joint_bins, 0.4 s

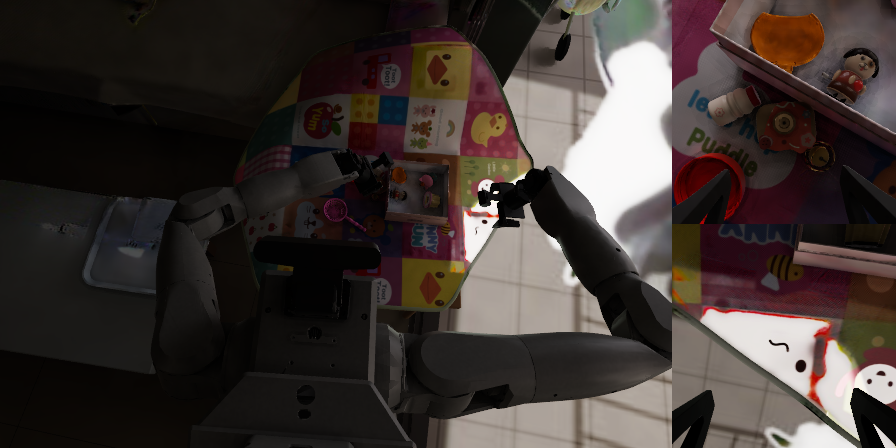R joints -61 -81 83 94 -11 -2 67, 482 -483 147, -3 26 -97, 100 9 0, 89. L joints 57 23 -82 -82 55 54 4, 600 -114 77, 22 -39 -89, -89 -45 -2, 72. Camera -18 -38 1322, 35 2 -94, 6 -100 0

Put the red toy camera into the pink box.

128 128 128 128 127 129 128 254 128 128 128 128 128 128 128 201
